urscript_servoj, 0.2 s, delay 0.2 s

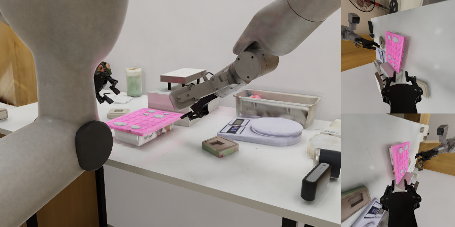R joints 78 77 -126 -116 -51 -18 -12, 280 -110 97, 19 81 -55, 2 56 83, 34. L joints -80 78 122 -113 45 -28 5, 291 151 98, 18 -76 -62, -13 61 -78, 33. Camera -434 -532 325, 81 52 -28, 54 -84 0
servoj([1.3567, 1.3505, -2.1929, -2.0258, -0.8895, -0.3159, -0.2052]) # right
rq_move(134) # right
servoj([-1.3946, 1.3557, 2.1206, -1.9760, 0.7924, -0.4928, 0.0833]) # left
rq_move(135) # left

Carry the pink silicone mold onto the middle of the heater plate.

servoj([1.2534, 1.2901, -2.1675, -1.9608, -0.9272, -0.2604, -0.3312]) # right
rq_move(136) # right
servoj([-1.3130, 1.3261, 2.1508, -1.9411, 0.9085, -0.3962, 0.2750]) # left
rq_move(137) # left
